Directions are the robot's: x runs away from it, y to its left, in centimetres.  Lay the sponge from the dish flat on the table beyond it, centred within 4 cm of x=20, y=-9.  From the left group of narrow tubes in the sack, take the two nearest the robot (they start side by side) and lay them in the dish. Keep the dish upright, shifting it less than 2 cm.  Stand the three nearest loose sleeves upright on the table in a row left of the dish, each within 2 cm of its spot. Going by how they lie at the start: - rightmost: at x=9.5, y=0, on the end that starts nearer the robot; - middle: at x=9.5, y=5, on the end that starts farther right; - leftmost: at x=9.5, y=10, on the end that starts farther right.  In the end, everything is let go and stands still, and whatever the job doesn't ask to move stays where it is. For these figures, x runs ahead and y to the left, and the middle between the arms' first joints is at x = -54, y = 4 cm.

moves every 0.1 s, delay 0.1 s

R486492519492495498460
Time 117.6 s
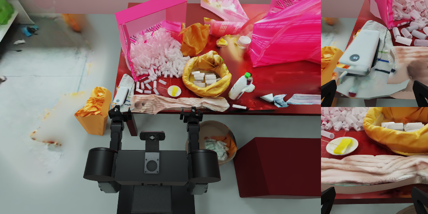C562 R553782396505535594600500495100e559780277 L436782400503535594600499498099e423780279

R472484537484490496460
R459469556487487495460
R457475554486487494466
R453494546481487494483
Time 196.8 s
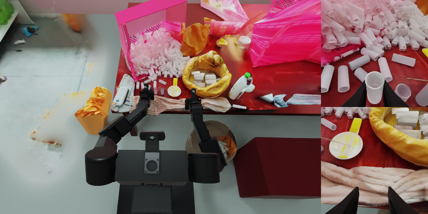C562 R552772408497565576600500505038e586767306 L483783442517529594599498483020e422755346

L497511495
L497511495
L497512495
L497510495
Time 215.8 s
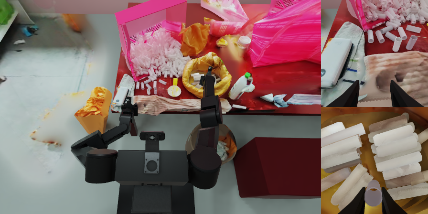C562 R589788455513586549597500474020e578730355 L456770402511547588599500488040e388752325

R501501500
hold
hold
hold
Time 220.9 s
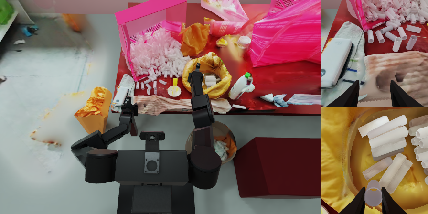C562 R567783455512589544597500474020e569733357 L456770402511547588599500488040e388752325

R496509499
R496507500
R498508499
R498509499
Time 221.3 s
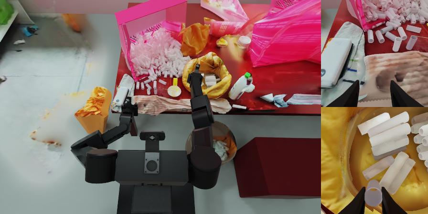C562 R566785455512588545597500474020e568734357 L456770402511547588599500488040e388752325

R498510499
R497508499
R497505499
R498502500
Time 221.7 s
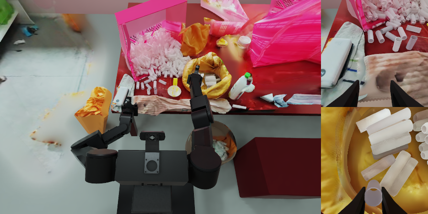C562 R566788455513589544597499474020e568734357 L456770402511547588599500488040e388752325

R498501501
R498501500
R498499501
R498498501
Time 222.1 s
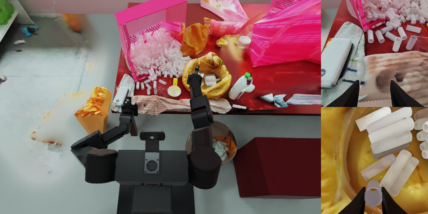C562 R566788455513589544597499474020e568734357 L456770402511547588599500488040e388752325

R499498501
R499498501
R500498501
R500498501
hold
R503499501
R506499502
R509500501
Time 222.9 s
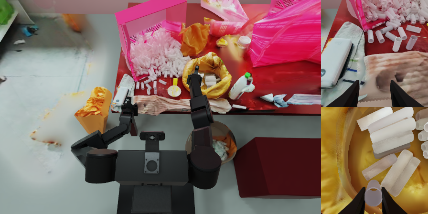C562 R566788455512589544597499475020e567734357 L456770402511547588599500488040e388752325

R510499501
R510497502
R510497503
R510497502
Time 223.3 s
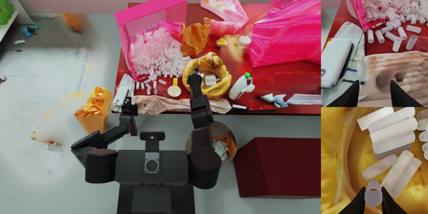C562 R566789455512589545597499476020e567733357 L456770402511547588599500488040e388752325

R509497501
R508497501
R508497501
R508497501
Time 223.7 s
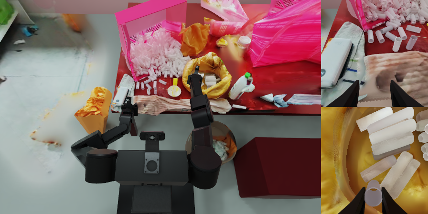C562 R566789455512589544597499476020e568733358 L456770402511547588599500488040e388752325

R506497501
R503497501
R501498501
hold
